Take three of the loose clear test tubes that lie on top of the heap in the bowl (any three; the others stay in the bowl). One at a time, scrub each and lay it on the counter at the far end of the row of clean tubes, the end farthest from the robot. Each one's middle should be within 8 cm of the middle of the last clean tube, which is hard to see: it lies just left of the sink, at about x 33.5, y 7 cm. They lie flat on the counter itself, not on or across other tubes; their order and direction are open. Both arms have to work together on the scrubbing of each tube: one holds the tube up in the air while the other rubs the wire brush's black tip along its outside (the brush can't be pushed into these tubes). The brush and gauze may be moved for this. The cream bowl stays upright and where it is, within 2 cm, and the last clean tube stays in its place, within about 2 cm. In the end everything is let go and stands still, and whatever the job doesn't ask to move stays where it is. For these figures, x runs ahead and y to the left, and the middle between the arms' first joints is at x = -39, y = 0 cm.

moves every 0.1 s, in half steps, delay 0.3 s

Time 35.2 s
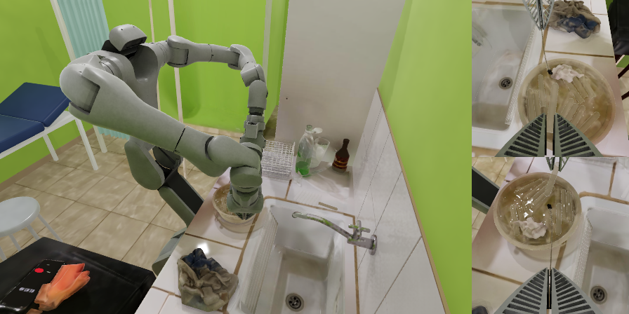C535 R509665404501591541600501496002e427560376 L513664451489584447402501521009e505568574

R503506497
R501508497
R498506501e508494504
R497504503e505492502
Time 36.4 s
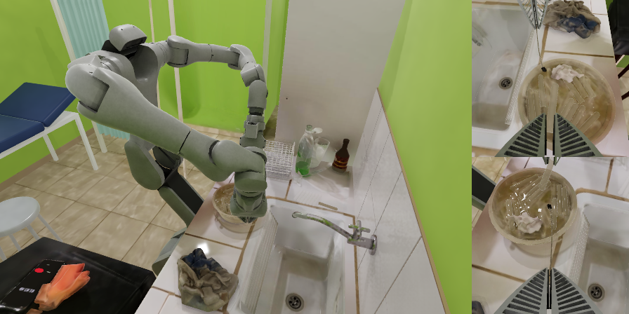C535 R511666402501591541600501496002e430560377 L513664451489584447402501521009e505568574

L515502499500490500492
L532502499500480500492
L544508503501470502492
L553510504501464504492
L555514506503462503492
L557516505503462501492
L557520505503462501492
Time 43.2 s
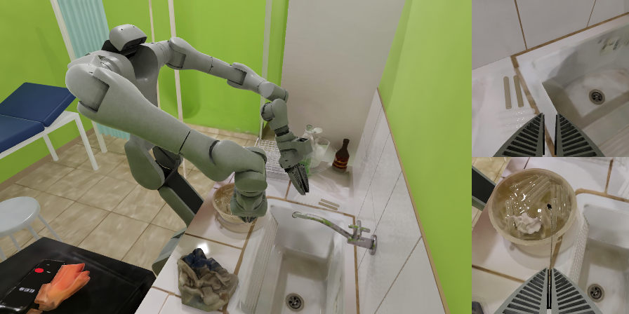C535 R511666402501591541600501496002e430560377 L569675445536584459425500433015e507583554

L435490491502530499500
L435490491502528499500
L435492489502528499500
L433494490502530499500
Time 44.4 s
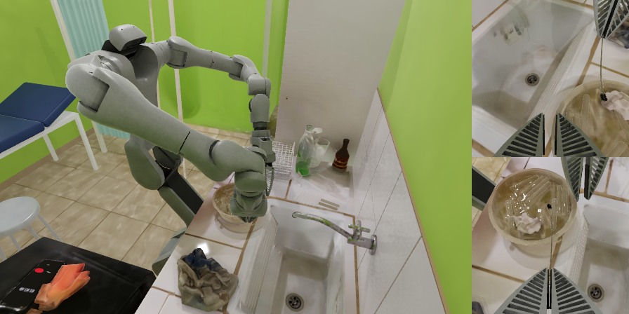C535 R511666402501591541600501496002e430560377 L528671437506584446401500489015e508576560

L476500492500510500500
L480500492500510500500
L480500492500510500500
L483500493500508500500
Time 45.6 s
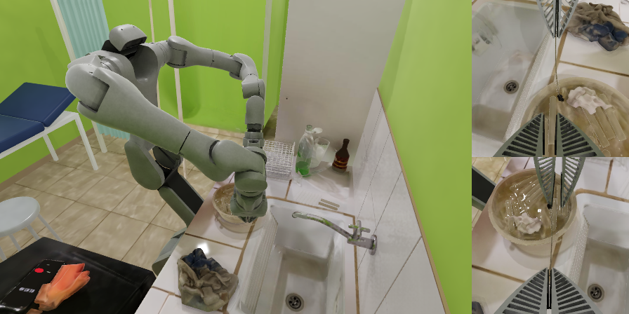C535 R511666402501591541600501496002e430560377 L515673434496584446400500508015e508575559

hold
hold
hold
R499500492 L499510479
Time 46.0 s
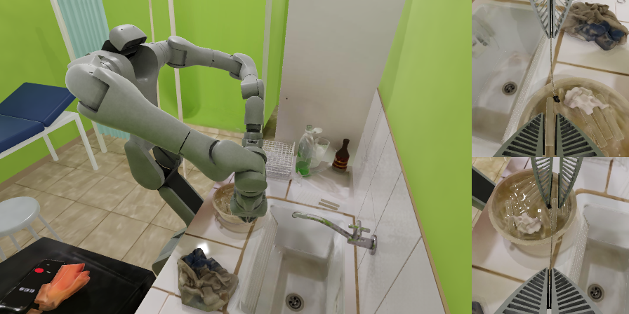C535 R511666402501591541600501496002e430561377 L515673434495584446400501510015e508575558

R498500484 L497520456500498500500
R496502482 L497524467
R494504483 L495526487
R497502491 L496522499
R497502497 L492516501
R497502503 L487510505
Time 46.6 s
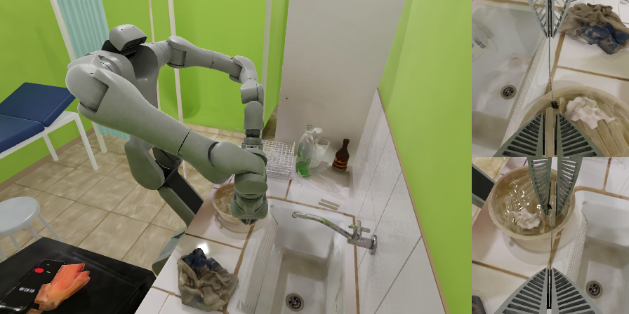C535 R512665399501591540600500496002e430561377 L514676429495584446400501510015e509577553

R497502503e505488502 L483506506
R497502503e506486504 L491504516
R504496499 L501502527
L506502534
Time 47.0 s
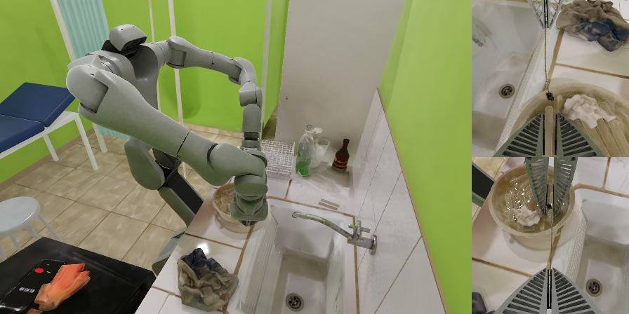C535 R511666398501591541600501496002e430561377 L512678429496584446400501510015e508578554

L504502535
L504504535
L503508537
L502508525
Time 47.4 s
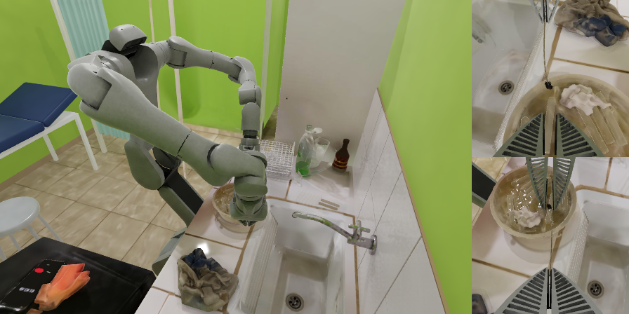C535 R511666398501591541600501496002e431560377 L512678434496584446400501509015e508578558

Re506484504 L501508510
Re506486504 L499506503501500502486
R506496500 L498504501501500502486
L501504502502500499492
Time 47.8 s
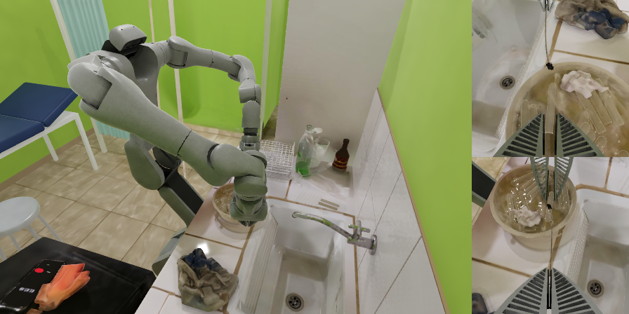C535 R510666398501591541600501496002e431560377 L513679439496584446400501509015e507578563

R494506496 L501504502502500499492e498510501
R495506498 L501504504502500499492e498512501
L496480508
L499450509
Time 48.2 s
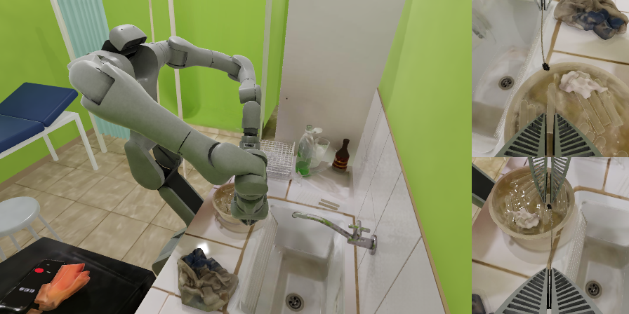C535 R512665398501591541600500496002e431558378 L513679438495584446400501510009e507578563

L508436523500506500492
L513446536499510498492
L515460535499508496492
R499498504 L512468528499508498492
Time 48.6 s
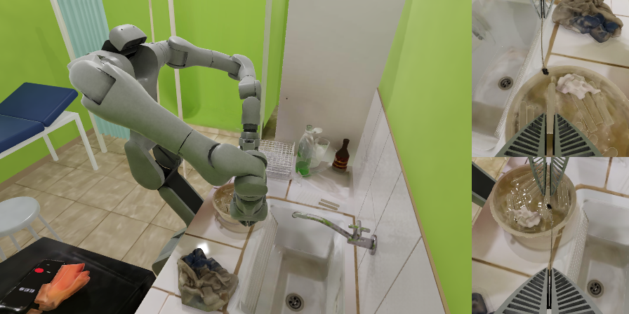C535 R511666398501591541600501496002e431558378 L511674440494584446401499511009e507576564

R500498506e503484503 L509476526499508498492
R501496508e503482503 L510478522499506498492
R505492509 L507484519
R503494508 L507486514499504498492
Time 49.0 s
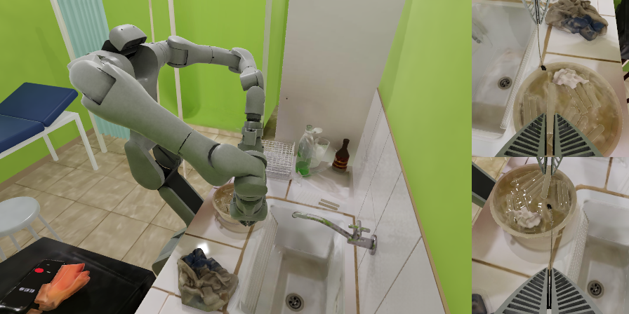C535 R511666399501591541600501496002e432558378 L512667447490584447402500517009e506570570

R501496504 L506488511
R503496501 L506490506497504499492
R501496504 L505494502
R501496508 L504496501
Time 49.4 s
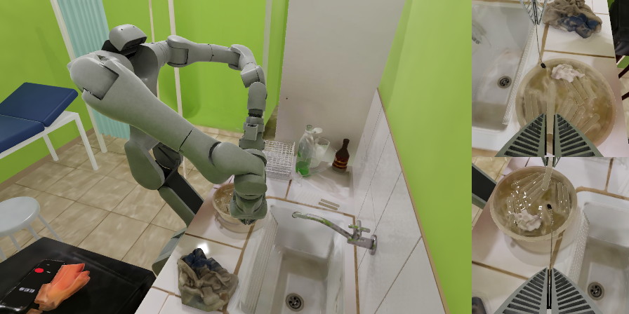C535 R511666400501591541600501496002e432556378 L513665451489584448402500520009e505568573

R501494510 L506496498
R503494508 L504496499
R501496504 L504496499
L504496499
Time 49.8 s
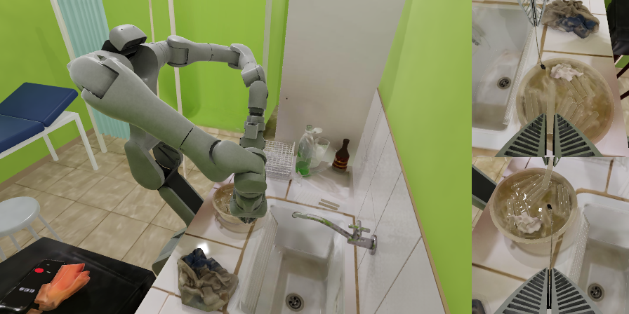C535 R511666401501591541600501496002e432555378 L513664451488584447402500522009e505567574

L503496497
hold
hold
hold
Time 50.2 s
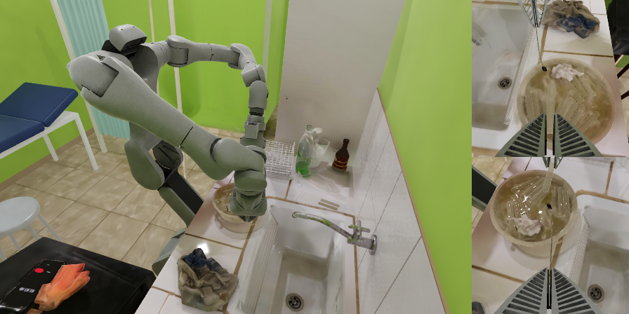C535 R511665402501591541600501497002e432555379 L514664451488584447402500522009e505567574

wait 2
R505510526
R509520550
R499512556
R490498550
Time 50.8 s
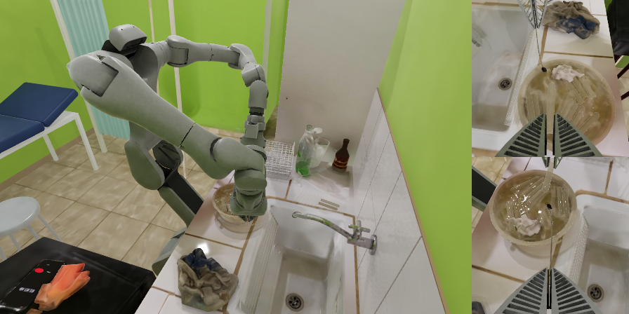C535 R512666404501591541600501496002e432554379 L513664451488584447402500522009e505567574

R497490546
R506490547
R512492547e508498506
R515492548e510500505
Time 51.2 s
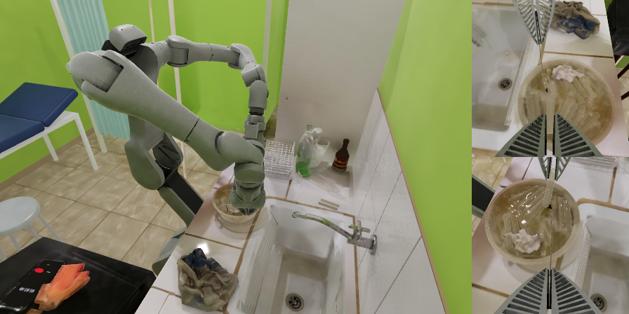C535 R511667413501591541600501496002e433552380 L513664451488584447402500522009e505567574

R498500507
R486502473
R482500455
R482498451
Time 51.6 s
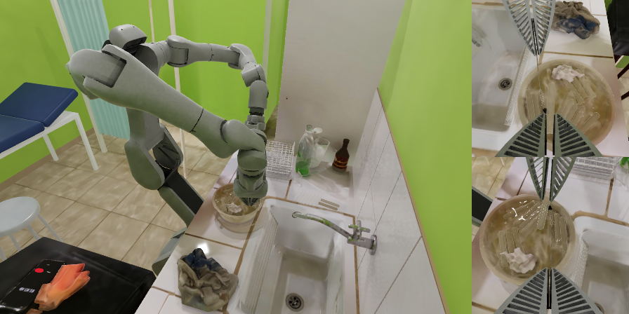C535 R513665420502591541600500496002e434550380 L514664451488584447402500522009e505567574

R491498480
R500498511
R507496536
R515492548
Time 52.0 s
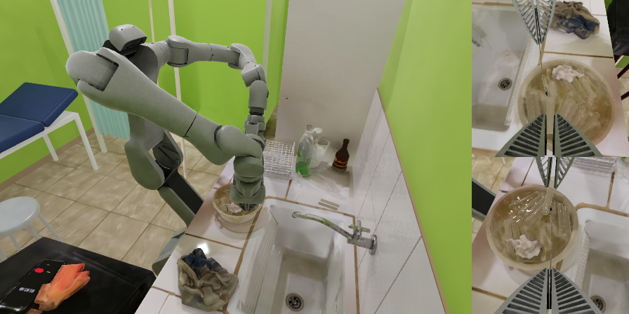C535 R511665413501591541600501495002e432551379 L513664451488584447402500522009e505567574

R515492541
R510494533e506502504
R500494500e492508494
R486500467
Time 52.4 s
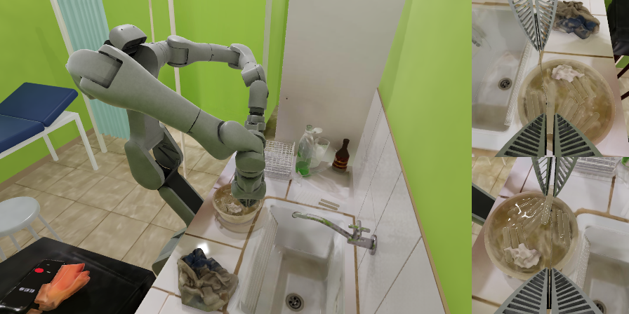C535 R512664419501591541600501496002e433550380 L513664451488584447402500522009e505567574

R481502452
R481500452
R489500483
R498498511
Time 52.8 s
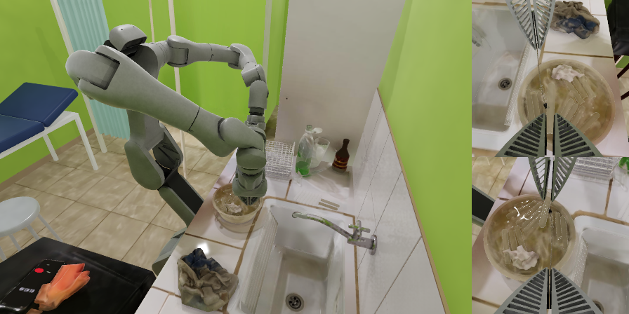C535 R512663418502591541600500496002e432550379 L513664451488584447402500522009e505567574

R507498536
R516494550
R513492542
R509494531
